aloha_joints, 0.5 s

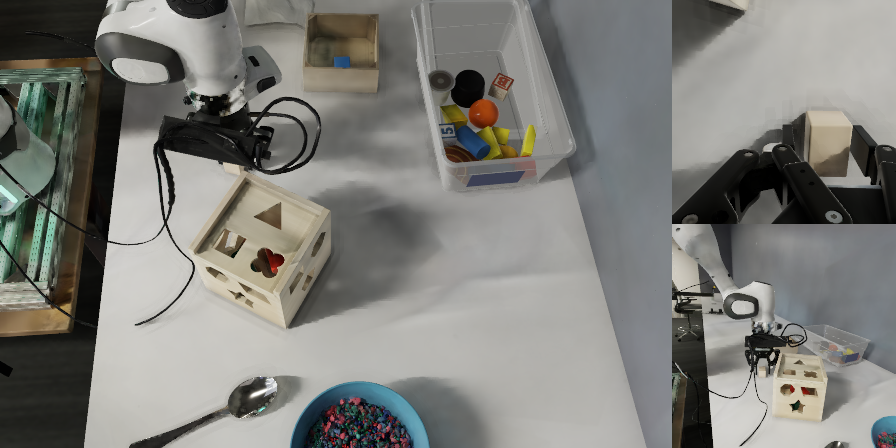R joints -5 -5 -4 -154 -1 150 -80, 407 -65 18, 0 0 -100, -96 29 0, 47. Camera 530 -640 884, 3 46 -89, 100 -7 0
[-0.083, -0.083, -0.077, -2.688, -0.021, 2.623, -1.403, 0.54]

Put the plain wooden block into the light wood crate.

[-0.081, -0.094, -0.078, -2.693, -0.022, 2.619, -1.401, 0.54]
